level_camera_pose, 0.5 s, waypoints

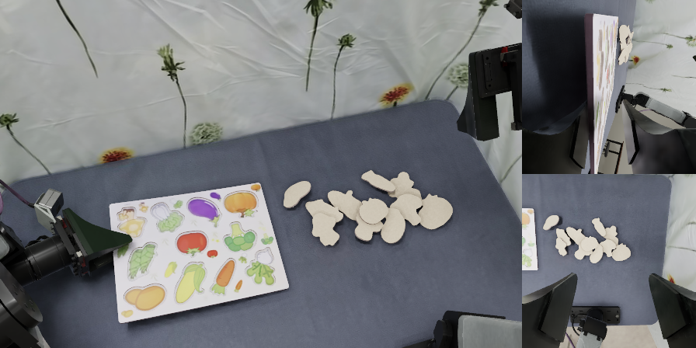R 306 463 354, -18 75 63, 96 0 27, 86. L -246 745 282, 77 28 57, 26 -96 12, 36. Camera 805, 0 87 49, 100 0 0
R576616339482575563596500527086 L438686320577528557526404512036

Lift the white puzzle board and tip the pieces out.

R576616338482575563596500527087 L439690321560559553560422519087
